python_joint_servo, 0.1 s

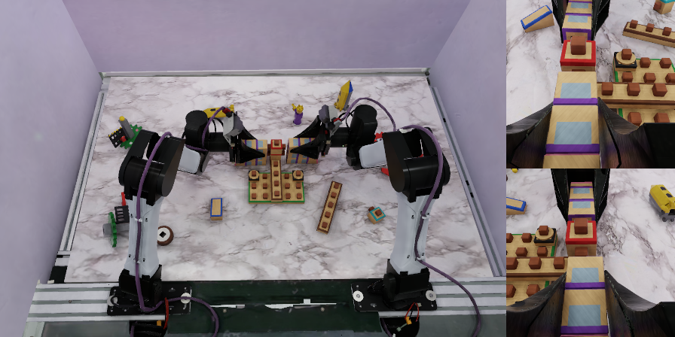R joints 8 126 61 59 -81 -7, 404 -77 85, 2 100 -2, 100 -2 3, 31. L joints -17 128 63 60 73 5, 400 20 71, 1 -100 -2, -100 -1 0, 31. Camera -166 52 944, 50 -1 -87, -1 -100 0
right.servo_j([0.147, 2.192, 1.056, 1.038, -1.411, -0.127])
right.gripper.move(0.031)
left.servo_j([-0.303, 2.239, 1.097, 1.056, 1.274, 0.090])
left.gripper.move(0.031)

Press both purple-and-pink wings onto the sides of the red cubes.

right.servo_j([0.169, 2.194, 1.054, 1.042, -1.399, -0.103])
right.gripper.move(0.000)
left.gripper.move(0.000)
